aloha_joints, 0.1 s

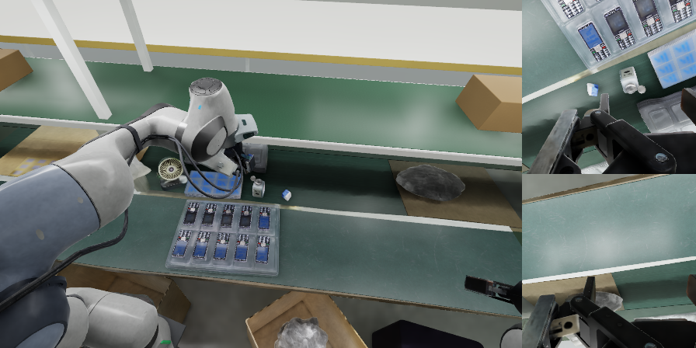R joints -2 -63 -8 -160 -5 125 -6, 346 -444 396, 47 -1 -88, -2 100 -2, 88. L joints 8 -20 -21 -125 -8 121 0, 503 256 399, 25 -4 -97, 16 99 0, 73. Camera 3 9 987, 63 21 -75, 33 -94 2
[0.146, -0.353, -0.362, -2.176, -0.132, 2.109, 0.003, 0.83, -0.031, -1.106, -0.132, -2.785, -0.084, 2.186, -0.113, 1.00]

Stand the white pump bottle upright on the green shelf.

[0.108, -0.327, -0.374, -2.453, -0.196, 2.539, 0.100, 0.83, -0.031, -1.106, -0.132, -2.785, -0.084, 2.186, -0.113, 1.00]
